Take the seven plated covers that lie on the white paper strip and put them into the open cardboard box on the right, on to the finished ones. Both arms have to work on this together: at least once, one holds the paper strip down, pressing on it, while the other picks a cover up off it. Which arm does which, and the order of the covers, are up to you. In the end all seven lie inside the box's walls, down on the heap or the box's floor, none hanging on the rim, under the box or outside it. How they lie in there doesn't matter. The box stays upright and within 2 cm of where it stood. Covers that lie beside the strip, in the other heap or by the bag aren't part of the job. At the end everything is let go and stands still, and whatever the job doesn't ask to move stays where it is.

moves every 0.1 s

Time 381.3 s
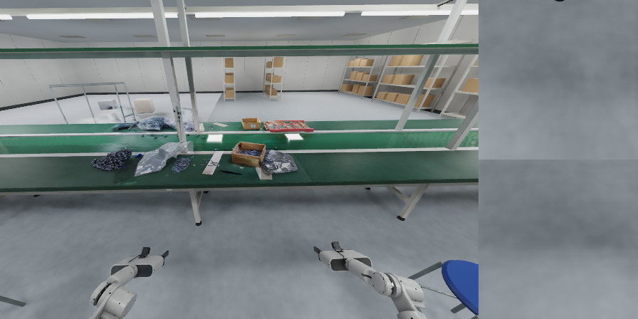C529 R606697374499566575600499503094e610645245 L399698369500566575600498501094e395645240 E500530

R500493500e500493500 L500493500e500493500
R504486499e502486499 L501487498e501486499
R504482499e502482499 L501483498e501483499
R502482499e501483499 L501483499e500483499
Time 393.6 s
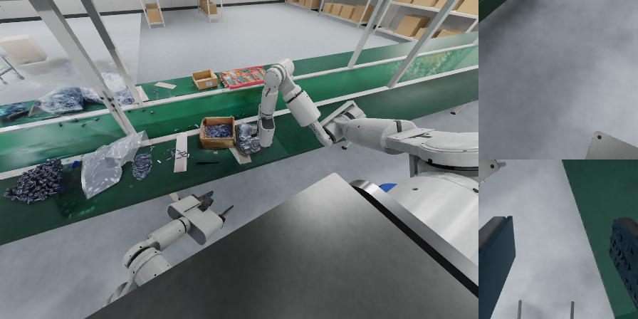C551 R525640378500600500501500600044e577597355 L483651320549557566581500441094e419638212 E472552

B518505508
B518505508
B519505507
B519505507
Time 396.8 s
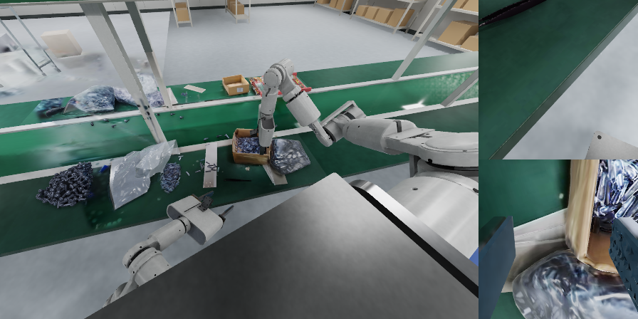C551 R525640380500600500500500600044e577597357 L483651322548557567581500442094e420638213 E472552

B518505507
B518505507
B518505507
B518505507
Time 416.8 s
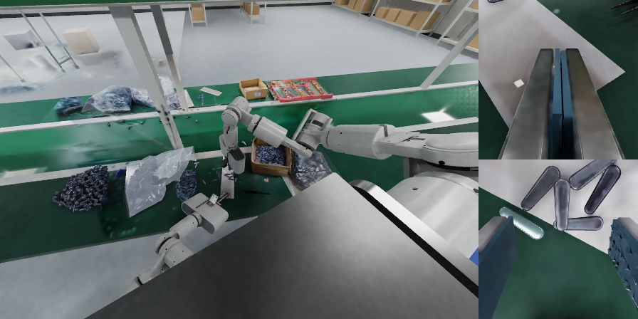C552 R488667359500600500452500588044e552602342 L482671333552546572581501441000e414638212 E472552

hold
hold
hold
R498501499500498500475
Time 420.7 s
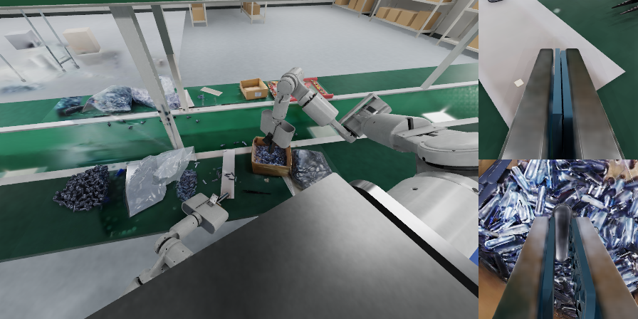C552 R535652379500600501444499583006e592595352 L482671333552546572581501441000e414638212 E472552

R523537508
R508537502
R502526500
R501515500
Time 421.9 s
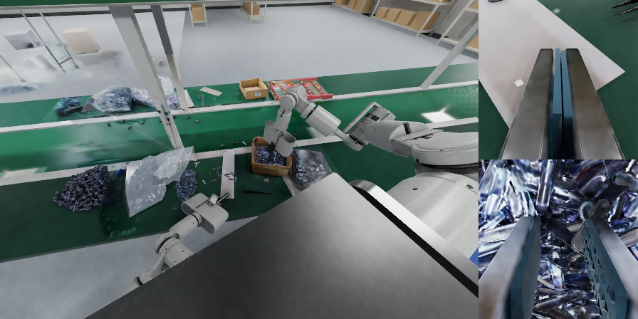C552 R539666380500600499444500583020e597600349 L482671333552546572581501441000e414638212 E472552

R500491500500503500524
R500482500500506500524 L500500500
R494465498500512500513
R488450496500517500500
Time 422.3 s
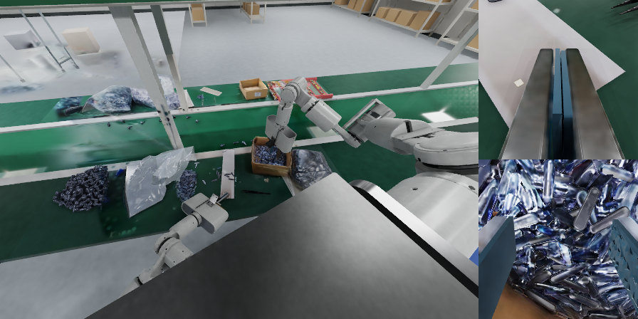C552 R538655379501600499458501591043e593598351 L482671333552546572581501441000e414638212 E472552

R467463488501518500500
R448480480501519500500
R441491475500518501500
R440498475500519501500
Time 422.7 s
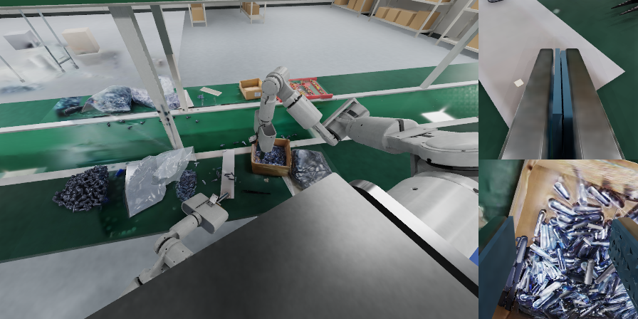C552 R517647371500600500487500599043e574598351 L482671333552546572581501441000e414638212 E472552

R441503475500519500500
R441506474500519500500
R448520475500519500500
R457534477500518500500 L500501500
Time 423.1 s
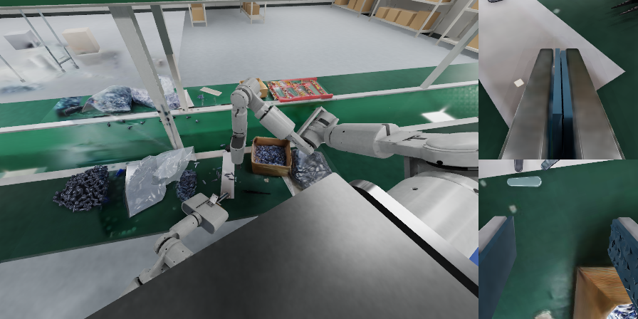C552 R494653361500600500518500598043e553601344 L482671333552546572581501441000e414638212 E472552

R472537483500515500500
R483534488499511500500
R491525492499508500500
R495515495500505500500
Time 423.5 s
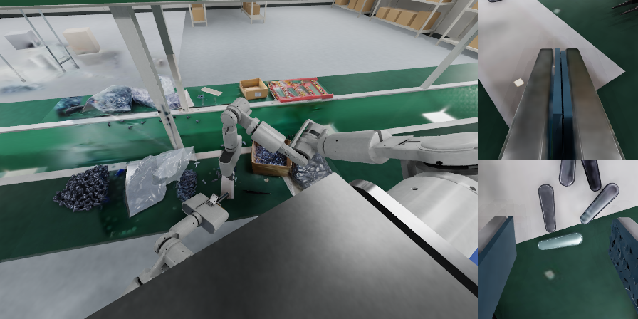C552 R487666356500600499534501594043e548607337 L482671333552546572581500441000e414638212 E472552

R498507498
hold
hold
hold
hold
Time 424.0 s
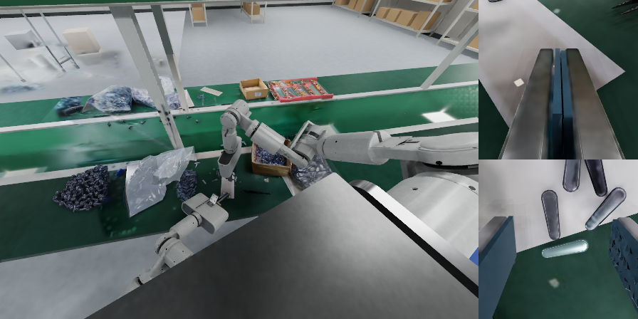C552 R487667356500600500535500594043e548608336 L482671333552546572581500441000e414638212 E472552

R498502499500500500472
R497505498500500500472
R497507497500500500483
R498509497500500500495
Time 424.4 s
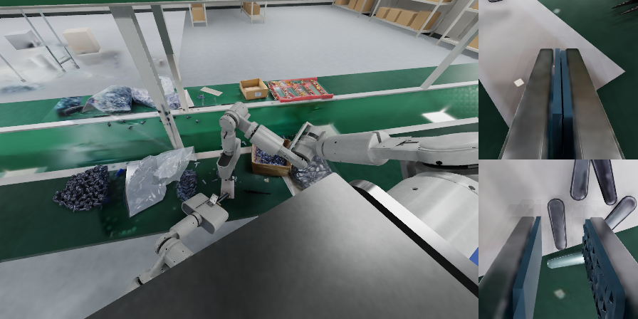C552 R486669355500600500535500594018e548608335 L482671333552546572581500441000e414638212 E472552

R499509498 L500500500
R499508499
R500506500
R500503500
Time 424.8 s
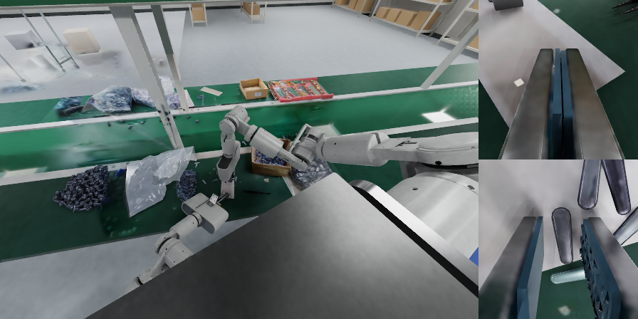C552 R485672355500600500535500594017e548610334 L482671333552546572581500441000e414638212 E472552

R500501500500500500489
R500500500500500500489 L500500500
hold
L500500500
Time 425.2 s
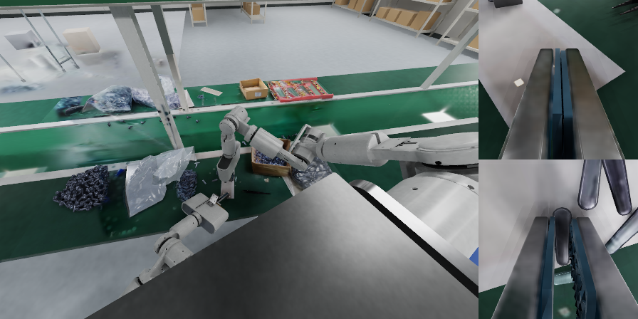C552 R485673355500600500535500594006e548609334 L482671333552546572581500441000e414638212 E472552

hold
L500500500
R500495500
R500489500
R500483500
R500477500 L500500500
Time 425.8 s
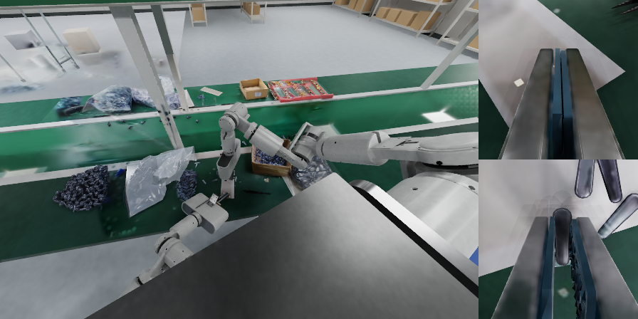C552 R486668354501600499535500594006e547608335 L482671333552546572581500441000e414638212 E472552

R500486500
R500497501 L500500500
hold
hold
R502491501500498500500
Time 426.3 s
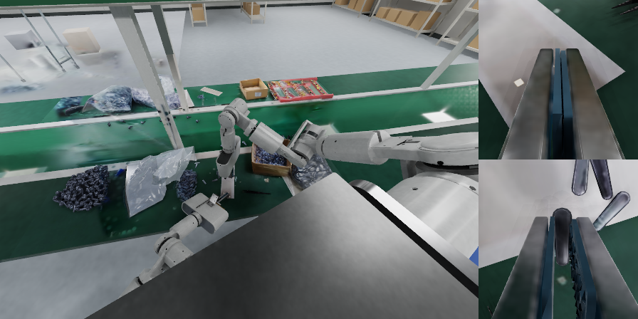C552 R486665355500600500534500594006e547606336 L482671333552546572581500441000e414638212 E472552

R504483502500497500500
R514470509500494500500
R524460514500492500500
R537466522500491500500
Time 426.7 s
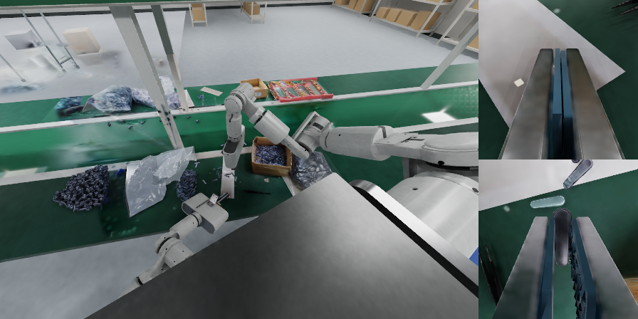C552 R494652359500600499524501597006e552602342 L482671333552546572581500441000e414638212 E472552

R547476528500490500500
R552488532500490500500
R553497533500490500500
R554500532501491500500
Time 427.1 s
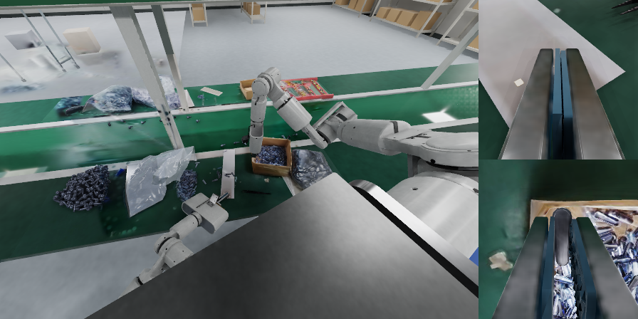C552 R515647373500600499508501600006e570599350 L482671333552546572581500441000e414638212 E472552

R554501532501491500500
R547517528500491500500e546495504
R537532522500491500500e539502497
R521536512500493499500
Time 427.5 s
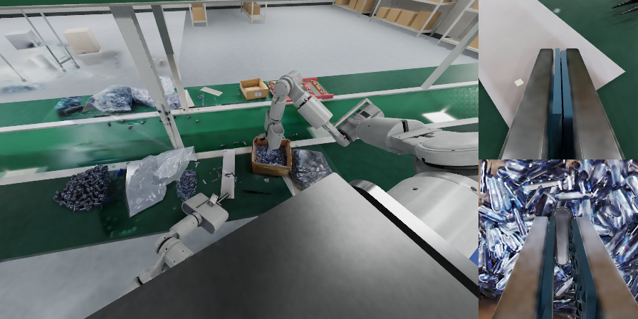C552 R533656384500600500493500600006e587598351 L482671333552546572581500441000e414638212 E472552

R508535503500495499500
R502525500500496500500
R501515500500497500500
R500508500499499500514
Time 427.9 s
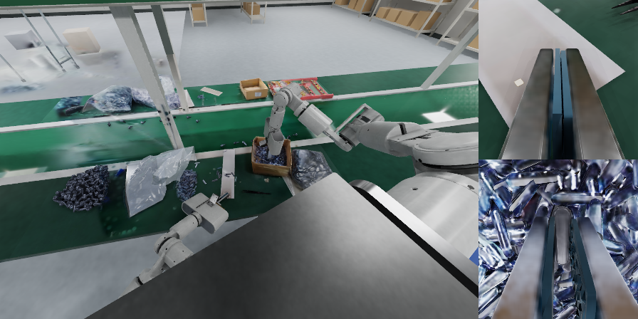C552 R534665384500600500487500599010e590602349 L482671333552546572581500441000e414638212 E472552

R500504499499500500514
R500501499500500500507
hold
hold
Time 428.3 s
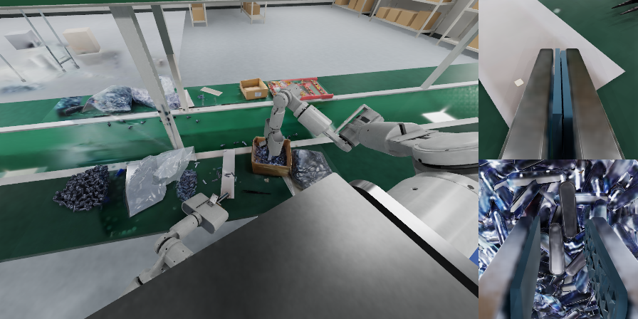C552 R534666383500600499488501599020e590602349 L482671333552546572581500441000e414638212 E472552

hold
hold
R500491501500496500524 L500499500
R500482501500493500524 L500499499
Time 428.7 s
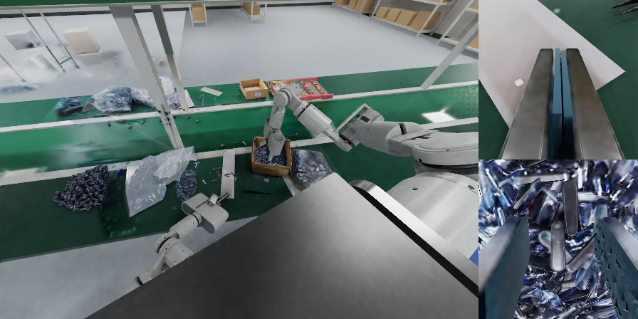C552 R534664383500600499484501599037e589601350 L482671333552546572581500441000e414638212 E472552

R494464498500486500513
R488450495500480500500
R467463488501478501500 L500500500
R448481481501476501500
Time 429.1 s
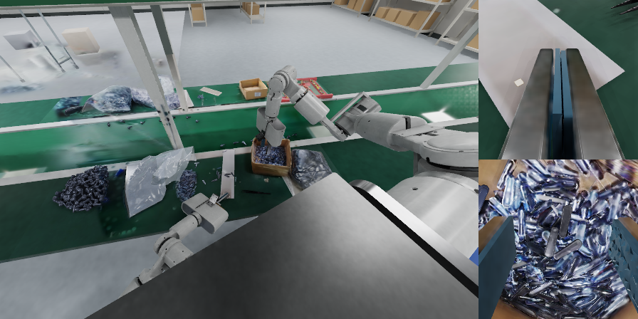C552 R524648379500600500455500589044e581594354 L482671333552546572581501441000e414638212 E472552

R440491477500475500500
R440497476500475500500
R441502475500475500500
R440506475500476500500
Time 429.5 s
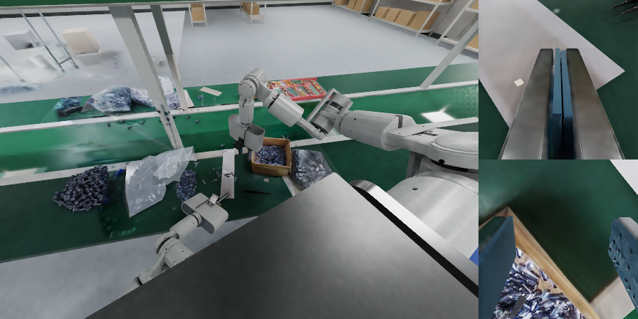C552 R499648369501600500424501565044e561591352 L482671333552546572581501441000e414638212 E472552

R449521477500477500500
R458534479500477500500
R472536484500481500500
R483534488500485501500
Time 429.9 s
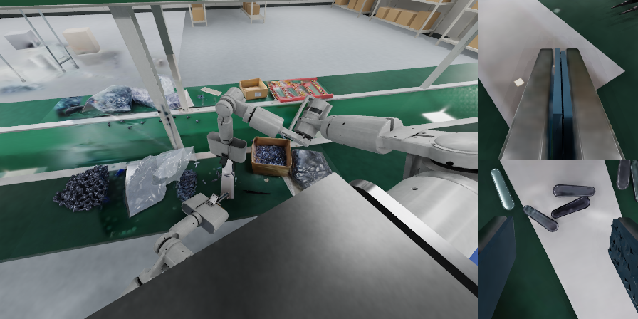C552 R483661361500600500407500538044e548593346 L482671333552546572581501441000e414638212 E472552

R492524493500490500500
R495515496500494500500
R497507498 L500501500
hold
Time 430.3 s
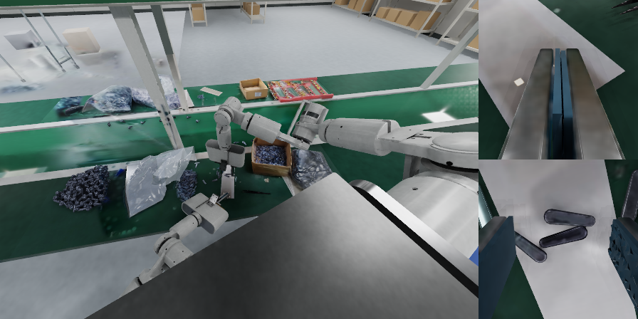C552 R481667359500600500405500530044e547595344 L482671333552546572581501441000e414638212 E472552

hold
hold
R498502499500500500491
R497505498500500500491 L500499500
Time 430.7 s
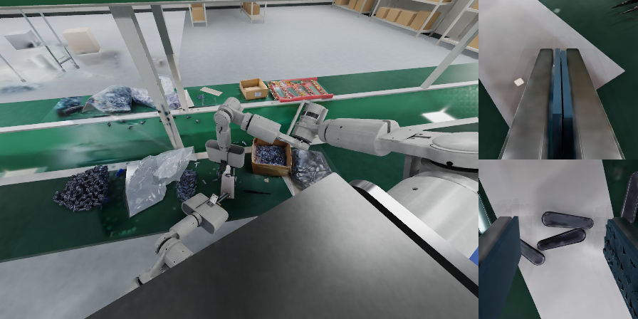C552 R481668359500600500405500531038e547596344 L482671333552546572581501441000e414638212 E472552

R497507497
R497509498
R498509499
R499508499
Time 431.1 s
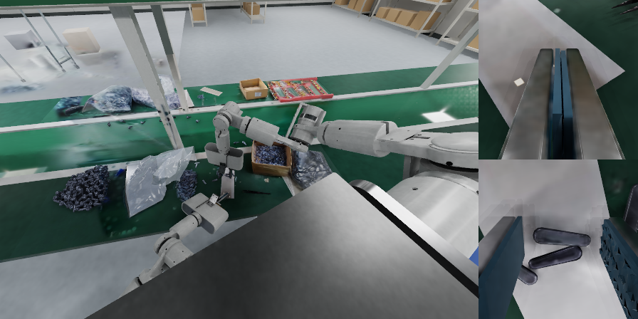C552 R480671358500600500405500531036e546597343 L482671333552546572581501441000e414638212 E472552

R500506500
R500503500
R500501500500500500487
R500500500500500500487 L500500500
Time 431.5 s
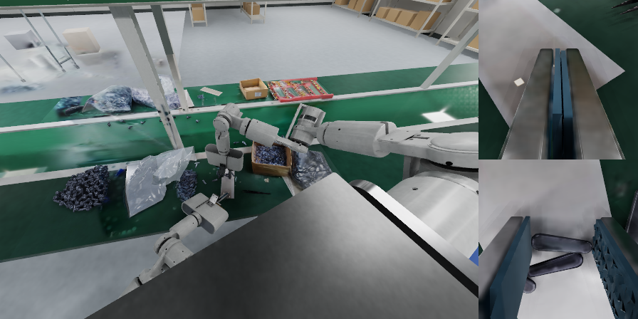C552 R480673358500600500405500531028e546597342 L482671333552546572581501441000e414638212 E472552

R500500500500500500495
R500500500500500500495
R500500500500500500495 L500501500
R500494500500500500505
R500489500
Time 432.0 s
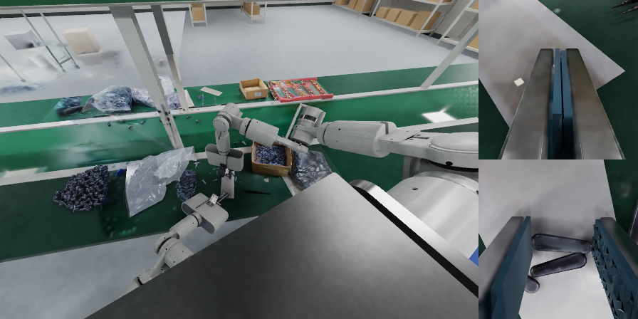C552 R480672358500600500405500531028e546597342 L482671333552546572581501441000e414638212 E472552

R500483500 L500499500
R500477500
R500486500
R500497500
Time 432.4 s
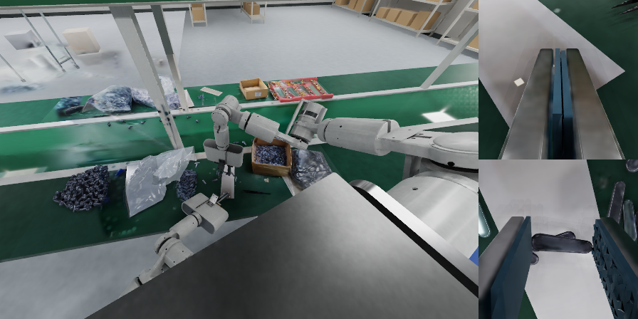C552 R480665358500600501405499530028e546594344 L482671333552546572581501441000e414638212 E472552

hold
hold
R502491502
R505483503
R516469507500502500500
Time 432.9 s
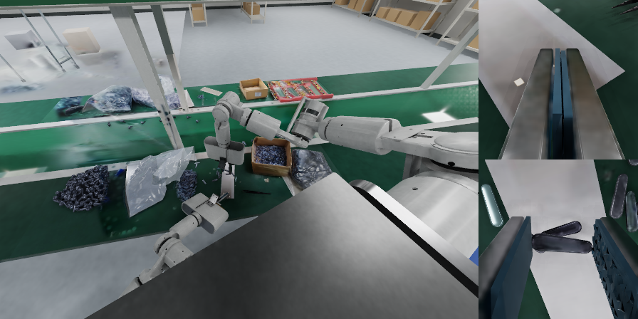C552 R482660359500600500405500531028e548593346 L482671333552546572581501441000e414638212 E472552

R528458511500503500500
R542467517500503500500
R553478520500503500500
R558489522500503500500 L500500500
